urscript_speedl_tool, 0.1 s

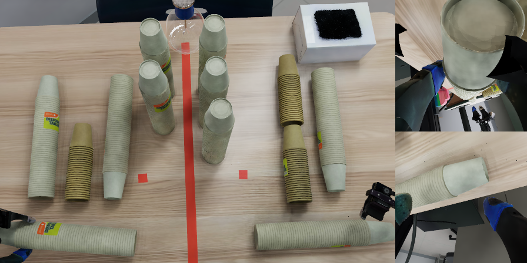R 349 735 53, -18 98 -10, 88 11 -45, 77. L -320 757 35, 48 85 21, 9 -29 95, 51. Camera 818, 0 95 31, 100 0 0

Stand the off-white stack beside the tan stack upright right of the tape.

speedl(in_tool([-0.007, -0.006, 0.010, 0.42, -0.18, 1.18]), a=5) # right
rq_move(45) # right
speedl(in_tool([0.000, 0.000, 0.000, 0.00, 0.00, 0.00]), a=5) # left
rq_move(147) # left
